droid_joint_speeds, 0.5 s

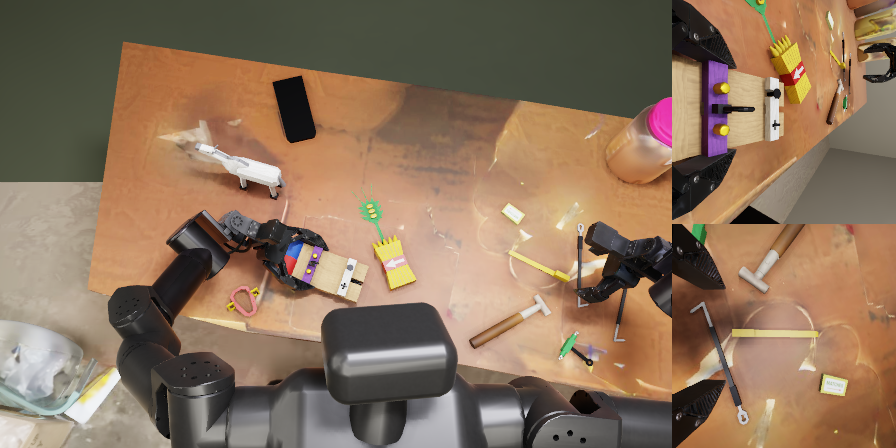R joints -121 -97 148 -93 -23 13 52, 316 -527 71, 12 22 -97, 88 -47 0, 101. L joints -35 38 -61 -61 20 -26 -71, 338 76 25, -30 -81 -51, -94 35 0, 92. Camera 13 58 1315, 32 -1 -95, -1 -100 1

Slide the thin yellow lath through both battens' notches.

[0.04, 0.15, 0.15, 0.06, -0.18, -0.07, -0.20, 0.63, 0.00, 0.00, 0.00, 0.00, 0.00, 0.00, 0.00, 0.50]
